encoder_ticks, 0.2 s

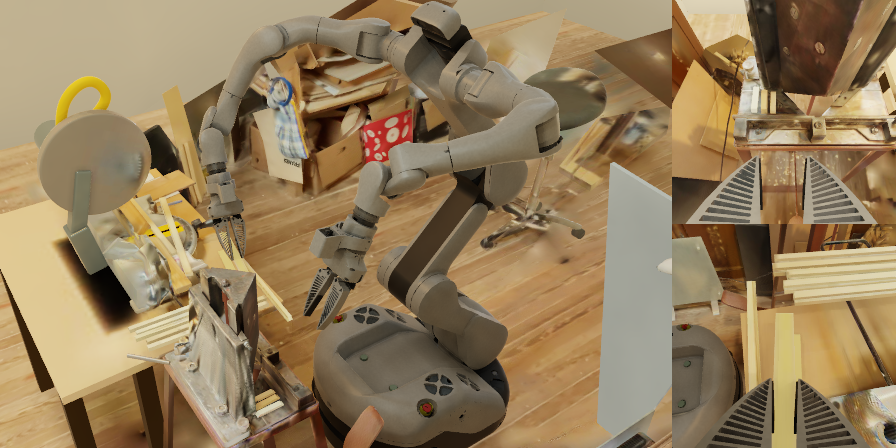R joints 51 -45 -160 -75 71 20 36, 525 -209 81, 12 58 -81, 98 -19 1, 22. L joints -82 72 143 -113 -132 33 41, 589 329 274, 50 1 -86, 1 -100 0, 44. Base. Camera 1200 1329 1320, -46 -69 -56, -83 55 0
2628,1531,233,1190,2856,2278,2461,22,1117,2869,3673,764,543,2425,2513,44,0,0,2048

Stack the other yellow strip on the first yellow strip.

2622,1533,232,1194,2856,2281,2461,11,1117,2869,3673,764,543,2425,2513,45,0,0,2048
